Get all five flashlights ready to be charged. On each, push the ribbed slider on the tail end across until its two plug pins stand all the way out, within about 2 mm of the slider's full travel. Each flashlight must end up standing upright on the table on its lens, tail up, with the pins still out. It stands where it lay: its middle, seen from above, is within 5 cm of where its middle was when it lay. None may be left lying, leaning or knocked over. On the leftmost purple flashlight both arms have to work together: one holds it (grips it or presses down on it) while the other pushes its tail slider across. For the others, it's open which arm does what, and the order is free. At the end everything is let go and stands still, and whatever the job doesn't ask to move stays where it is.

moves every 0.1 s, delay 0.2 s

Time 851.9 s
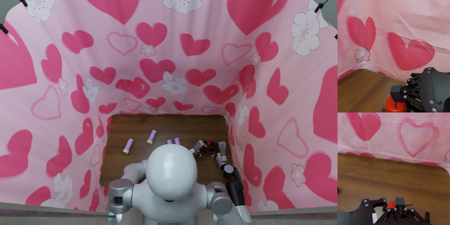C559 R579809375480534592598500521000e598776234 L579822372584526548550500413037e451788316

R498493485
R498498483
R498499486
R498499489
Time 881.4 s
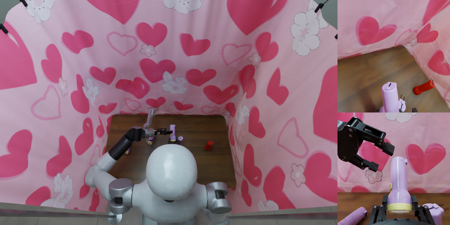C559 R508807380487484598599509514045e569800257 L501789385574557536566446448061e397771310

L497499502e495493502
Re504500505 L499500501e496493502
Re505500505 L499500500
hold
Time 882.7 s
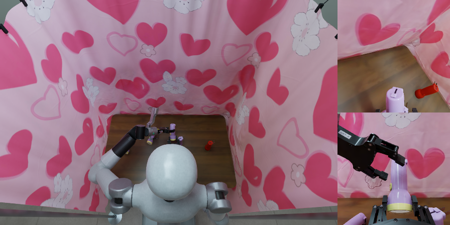C559 R508806381488480597599509514045e569801260 L507795391574558535567445450061e402772315

Re504500504 L504502502500500499493e500497503
Re504500504 L501500501500500500486e498496502
L499501501500500501486
L499501500500500500486
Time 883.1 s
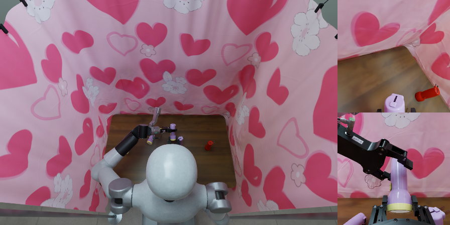C559 R508806381488480597599509514045e570801261 L509796392574557535566445450052e404772317

L499501500499500500486
L499501500499500500486
L501500499500501500486
L501500499500501500486
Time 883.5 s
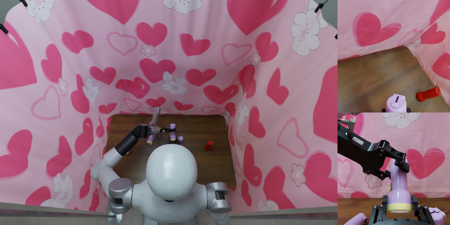C559 R508806380488480597599509514045e570801261 L509796392574558535567445450037e404772317

L501500499500500500493
L501500499500500500493
R501500500500500500518 L501500499500500500493
R501500500500500500518
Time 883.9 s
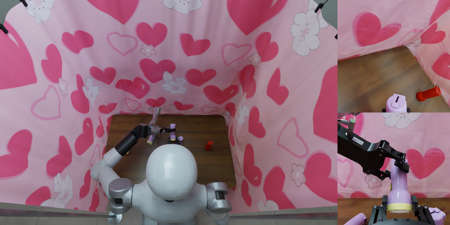C559 R508806381488480597599509514045e570801261 L509796392574558535567445450037e404772317

R501501495499500500515 L501501499503500500490
R501502489498499499500 L501502499506499501490
R504502481495497498500 L499506498512497502490
R507500475493496497500 L498508498517496503490
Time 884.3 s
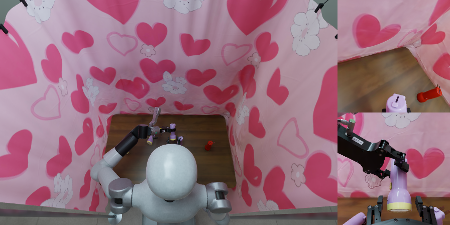C559 R508806379488482598599509514062e572800259 L509796392573557538568448448037e403772315

R513489477490495496493 L495515494517496503490
R517481481488494495493 L493517494517496503490
R520473484489493494486 L491520494516496504490
R519474485489493494486 L492520494516496503490
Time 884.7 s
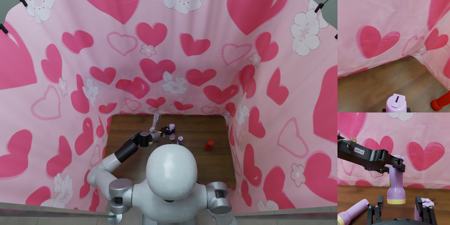C559 R512803371481497598598505520056e582795252 L506800393567546558574466441037e400775308

R509485488489493494486 L497521487517495503490
R499496490488493494486 L503524478516495503490
R491504493488493495486 L510523471514497503490
R488505496491494496486 L512520471512498502490
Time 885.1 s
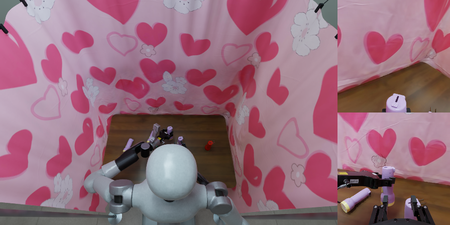C559 R516799366471517594596501529038e593789249 L504807390560532573579486441037e398778300

R489505499494496497486 L511516476509498501490e510516482
R489505501495497498486 L508517482506498501490e511514484
R490504502496498499486 L505515488505498501490
R491503503497498499488 L504513491504498501490
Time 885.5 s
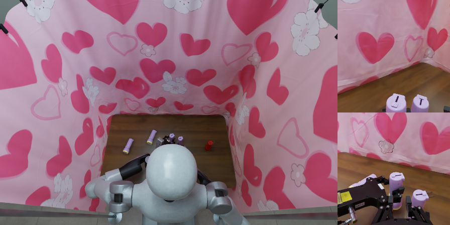C559 R512802365467529590594500535019e592790251 L508813381557521579581497442037e401783294

R493504503498498499491 L503510492503499501490
R495504504499499500494 L503508495
R496504504 L501508499
R496504505 L500507500
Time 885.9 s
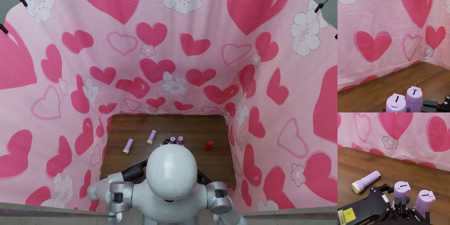C559 R510804366465532588593500537000e590792254 L508817378556518581582500443037e403786291

R495504505 L500508499
R495504505 L501508499
R497502504 L502506499
R498500502 L501502500
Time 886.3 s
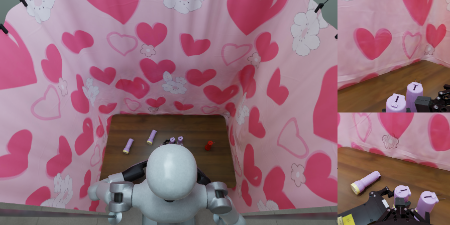C559 R508805368465533588593500537000e589794255 L508820378556518581582500443037e403786291

L501501500
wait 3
R497503507
R493505515
R491504519
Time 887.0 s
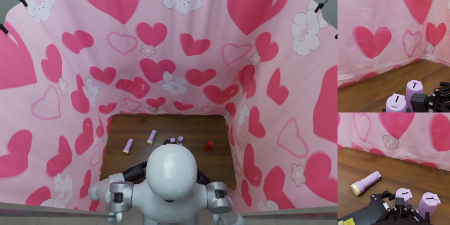C559 R507806370465533588593500537000e587795257 L508820378556518581582500443037e404786291

R491503519
R495507512
R498511506
R499510501
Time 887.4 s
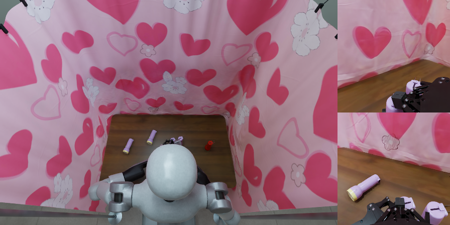C559 R505808376465533588593500537000e584797262 L509820378556518581582500443037e404786291

R499508500
R502507501
R505507502
R509507504
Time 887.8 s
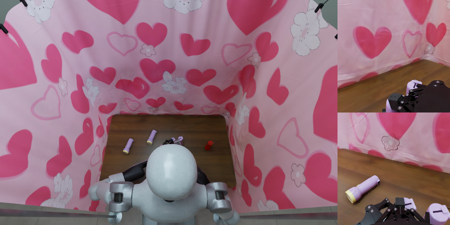C559 R504809377465531588593500537000e584797262 L508820378556518581582500443037e404786291

R511507506
R512507506
R511507506
R509507504
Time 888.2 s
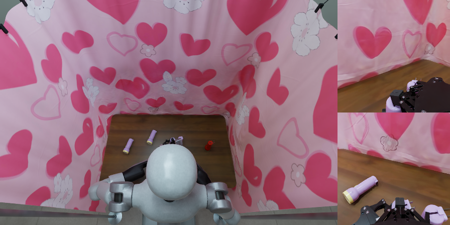C559 R507809379464531588593501538000e585797263 L508821378556518581582500443037e404786291

R507507503
R505498502
R505490501
R505489493
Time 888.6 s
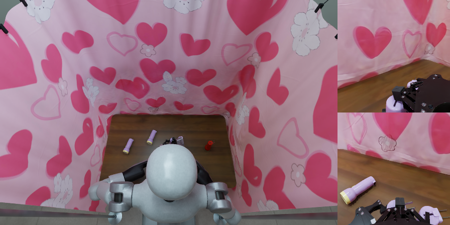C559 R508809380464532587592501538000e586797263 L508820378556518581582500443037e404786291

R501490486
R501497483
R500497485
R501498488
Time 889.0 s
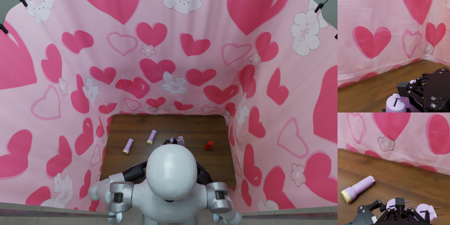C559 R509806376465533588593500537000e587796261 L509820378556518581582500443037e404787291

R501498491
R501498492
R500497492
R500498491
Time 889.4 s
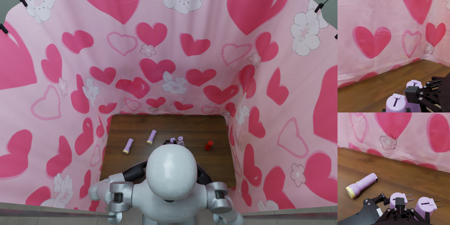C559 R510806373465533588593500537000e588795258 L509820378556518581582500443037e404787291

R500498492
R500499496
hold
hold
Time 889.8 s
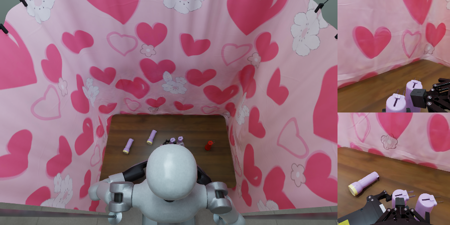C559 R509805370465533588593500537000e589794257 L509820378556518581582500443037e404787291

hold
R494495500499498502513 L500500500500500500524
R487492502497495503513 L500500500500500500524
R477485505495491505521 L499499498500500500521
R471479507495489507513 L498499496500500500507
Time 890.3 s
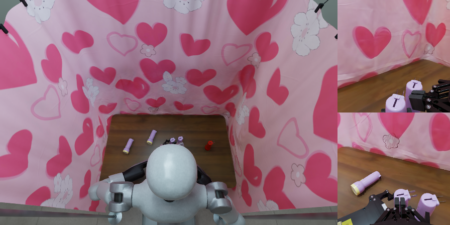C559 R507805370461535585591503541010e588795259 L509820378556518581582500443055e404786291

R477480507497492506507 L497500497
R477481507496491505511 L492498489
R471481506494489506510 L488495481
R476481509496491506507 L489497481
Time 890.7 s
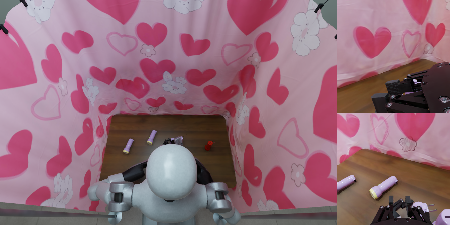C559 R496799371446538575584514553025e584798267 L507820376556518581582500443061e402785290

R475482508496491506512 L492497485
R472482507494489506511 L493495487499499500500
R476482507496491506507 L494495489
R476481509496492506511 L498495493499499501500
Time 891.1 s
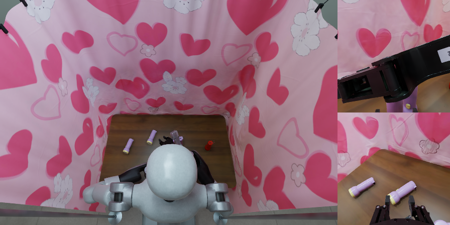C559 R484792373432539562573526563040e578800278 L503818370555518581583500444061e398783287

R471483506494489506510 L501495497498499501500
R475482507495491505507e491495534 L502495498
R476483508495491505512e494492536 L502494499499499500500
R475484507495490505511 L501493499499499501500
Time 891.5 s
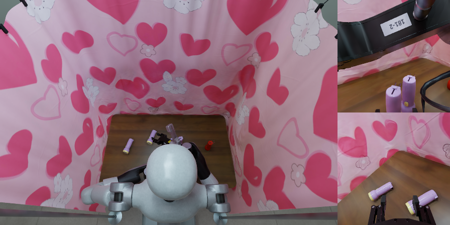C559 R474786375421536550561537570051e572800290 L503816368555521581583499444061e397782285

R477484507496491505507 L502493499
R486490504498495503500 L501495500499499500500
R489492503498496502500e505491519 L500497501
R487493501497495503500e508489522 L501496501
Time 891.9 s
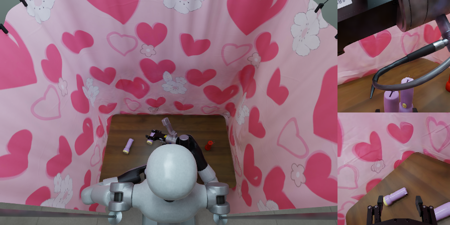C559 R466781377414534539551545574061e569797301 L503814367553523582584499445061e397782285

R490494505498496502500 L500496500
R491495503498496501500 L500496500500499501500
R492495502499497501500 L500497501
R493494502499497502500e506491514 L501497501
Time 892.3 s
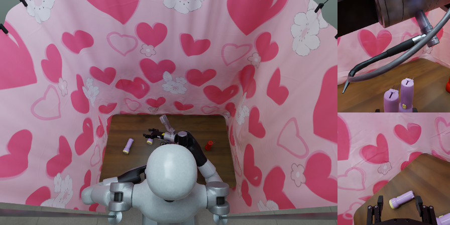C559 R462778378411532531544549575061e570794307 L503813367553523582584499446061e397782285

R493496501498497502500e509490514 L501497501
R496498504 L500497501499500500500
R495497502499498501500 L500497501
R495497501 L500497501e501502497
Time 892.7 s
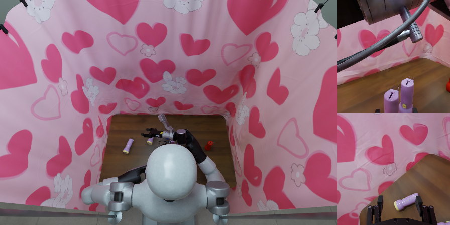C559 R459777378409531528541551576061e571791311 L504813367552524582584499446061e397782285

R498499501e505495506 Le502502496
Re506495505
R501501501
hold
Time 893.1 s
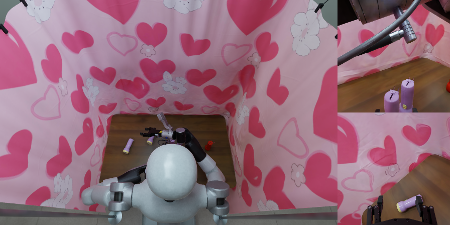C559 R458776378408530526538553576061e571790313 L504812367552524582584499446061e397783285

L501498501e501501499
L503494503501501499500e503503497
L505488506503501498500e504505495
L505483509504502498500e506506493
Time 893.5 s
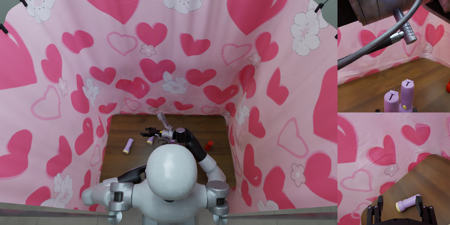C559 R458776378408530526539553576061e572789313 L504811367553524581584499446061e398783284

L505479512504502498500e508508490
L501476515504502497500e510509487
L498475517504502497500e512510484
L491476519504501499500e513510482
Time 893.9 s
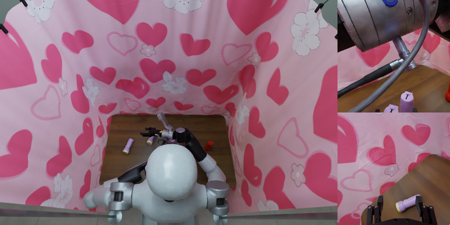C559 R458776378408530526539553576061e572789313 L507803372557517580582500442061e401786280

L485478520504500500500e515511480
L477482520503499501500e516510477
L468489519502497502500e517509474
L459495517500496503500e518508472
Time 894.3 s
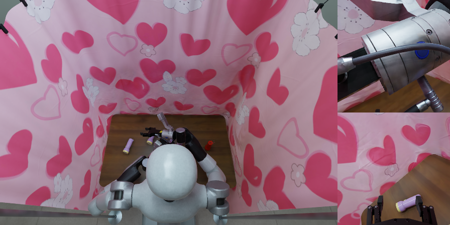C559 R458776378408530526539553576061e572789313 L502794379559513580580503441061e406790272

L451504514497495504500e519506471
L443511510495494505500e519504470
L437518503493493505500e519502469
L432524496491492506500e520500469
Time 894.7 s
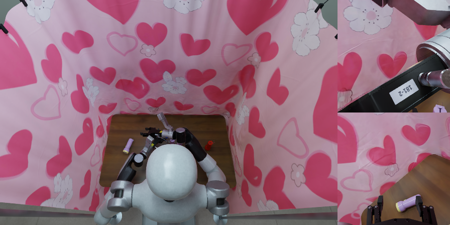C559 R458776378408530526539553576061e572789313 L484795385554518582583507444061e413793261

L429529488489491506500e520498469
L428531481487491505500e519496470
L429533473486490504500e518495472
L432532467486490504500e518493473
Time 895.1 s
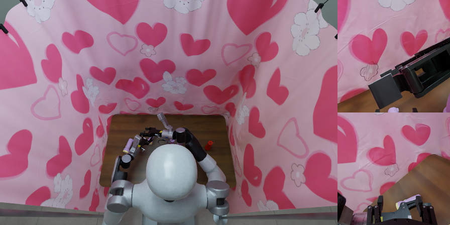C559 R458776378408530526539553576061e572789313 L456806381543535583587507452061e420792249

L437530462486491504500e516492475
L443526460486491503500e515492478
L450522460487491502500e513492480
L459517463490492501500e512492483
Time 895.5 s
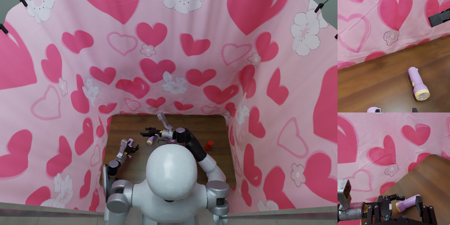C559 R458776378408530526539553576061e572789313 L434817369532552579592504461061e426790240

L468513468492493501500e510493486
L477510475493495500500e507495490
L487505486496497500500e503497495
L494502495e501499498
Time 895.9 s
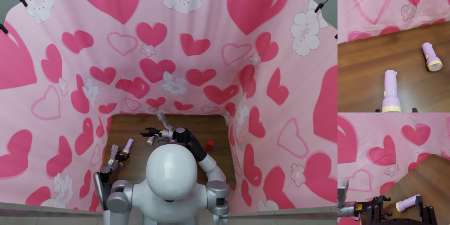C559 R458776378408530526539553576061e572789313 L418823356523563574595501470061e430787234

L499501499
L499500500
hold
hold
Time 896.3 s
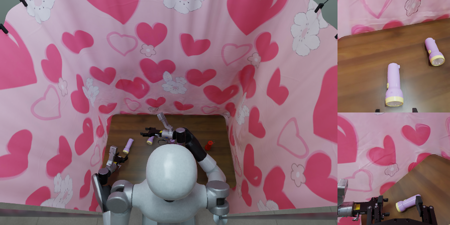C559 R458776378408530526539553576061e572789313 L416824353522565573596500471061e431787233

L500505504
L501511508501500500500
L504521516
Re507495505 L506527521502500499500
Re508494505 L506518516
R501501501 L506513514
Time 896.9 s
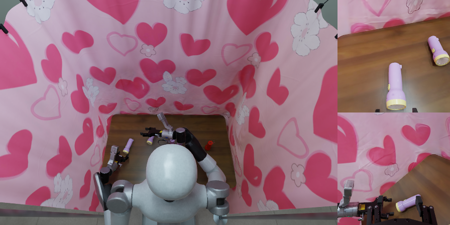C559 R457776378408529526538553576061e573789314 L417831359521564574596501472061e431789236

L505513519e492506513
L505510517e491505512
L504505512
Re505496503 L502502506500500500493
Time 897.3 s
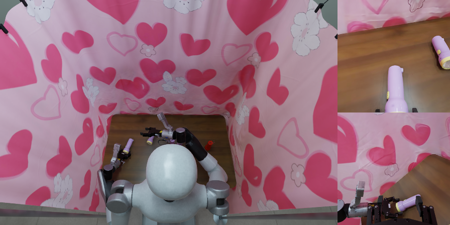C559 R458776378408530526539553576061e574788315 L419836364522563575596500472061e431791241

Re505496503 L501501503500500500493
L500501501500500500486
L500501501500500500486
L500501501500500500486
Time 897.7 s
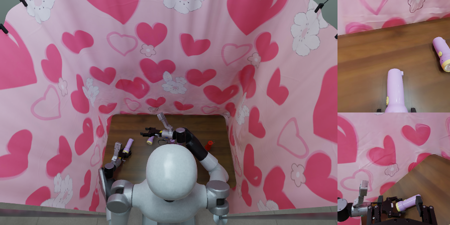C559 R458776378408530526539553576061e575787315 L419836366522563575596500472053e430792242

L500501501500500500486
L500501500500500500486
L501501500500500500493
L501501500500500500493
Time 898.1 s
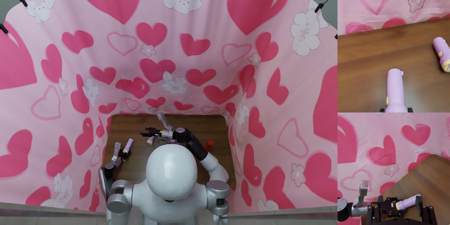C559 R458776378408530526539553576061e575787315 L419836366522563575596500472045e430792242

R499502500499502500500 L501493501502501499493
R498504500498503500500 L502486501504502498490
R494507498497505500500 L504474504509503497490
R492510499496507500500 L505467506513504496490
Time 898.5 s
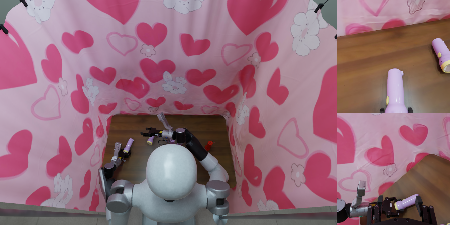C559 R458777379409531528541553574061e574788314 L420834366524561576596499471045e430792242

R490511496495507501500 L508472507515505495490
R490511496494508501500 L509479508516506494490e500499498
R490511496494508501500 L510485509516506494490e499501502
R489511496495508502500 L509488509516506494490
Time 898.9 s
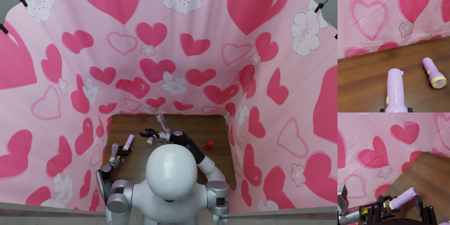C559 R455782380413534537550557565061e570792310 L423822370534541585593499463045e431792242

R490512497495508501500 L511487511517506493490
R490513496494508501500e490505492 L511486511517506493490
R490511497495508501500e492504494 L512486511516506494490
R491512497496506500500 L510488510515505495490e495505514
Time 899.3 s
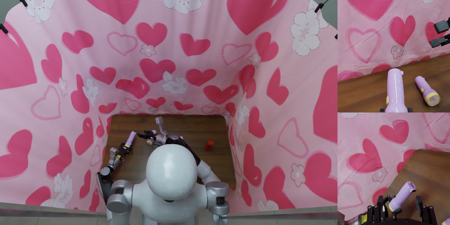C559 R452787380418535545556563554061e564795306 L427817373544517588589501455045e431793244

R493508498497504500500 L507491508510503496490e493503509
R495507499497504500500 L506494506508503497490
R496506499497504500500 L506492505508503497490
R495506498497503500500e501498504 L505493505507503497490
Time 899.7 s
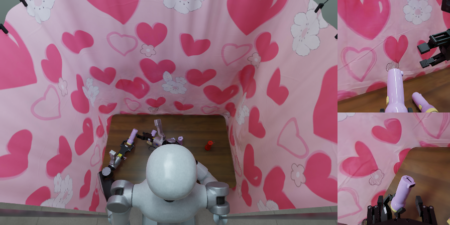C559 R449790380422537550561565546061e561796304 L431813376549499587587503451045e431795249

R496505498498503501500e504497506 L505493504507503497490
R498504500499503500500 L504495504506502498490
R498505500 L503495504505502498490
R496504499498502500500 L504494504506502498490e492500507
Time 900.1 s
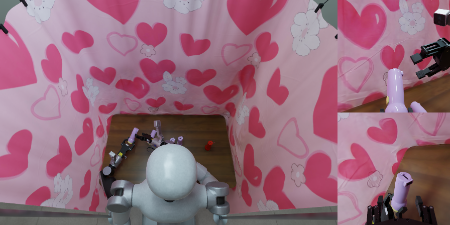C559 R448793380424539552562567541061e561796305 L432811378552489585585504448045e430796253

R497504499 L504495504505501499490e491499504
R497501498e504497506 L502498502
Re506496507
hold
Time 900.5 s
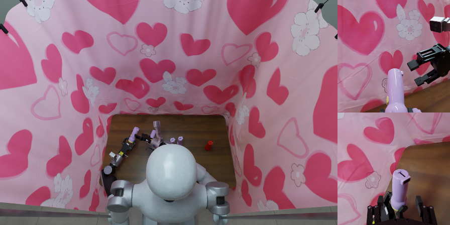C559 R447794379425539553563568538061e560796305 L434810379553484583584506447045e429797255

hold
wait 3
R496503504
R491506508
R482509513
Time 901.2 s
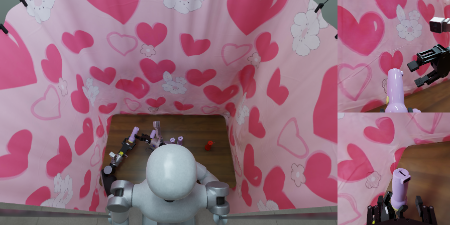C559 R447795380425540553563567538061e560795307 L434809379553484583584506447045e428797255

R476511517
R479509514499500500500e489488519
R485506511e494488519
R493502507501500500493
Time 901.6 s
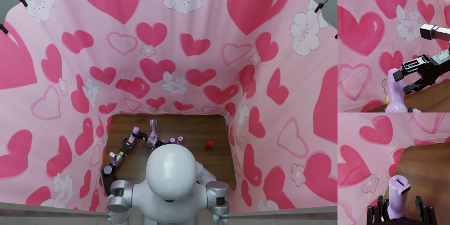C559 R439799386425540553563568537061e556793310 L434809379553484583584506447045e428797255

R497500502500500500493 Le495499499
R498499499500499500486 Le495499499
R499499499500499500486 L501502498
R499499499500500500486 L500502499
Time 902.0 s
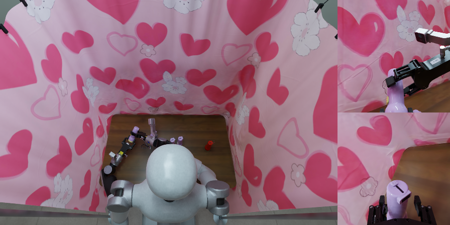C559 R438800388425540553563568538052e555791314 L434809379553483583585506447045e428797255

R500499500500500500486
R499499500500500501486
R500499500500500500486
R500499500500500500486
